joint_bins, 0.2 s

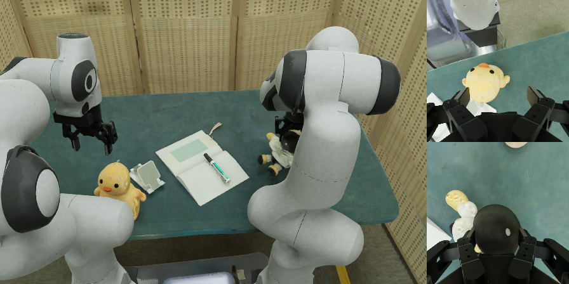R joints -28 4 20 -140 -3 143 -45, 479 -316 134, -1 0 -100, -10 -100 0, 57. L joints -5 -44 9 -157 8 103 143, 269 288 283, -17 3 -98, 17 99 0, 85. Camera -497 -57 1077, 71 1 -70, 2 -100 1

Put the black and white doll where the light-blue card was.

126 122 126 118 131 133 122 52 128 128 128 128 128 128 128 255
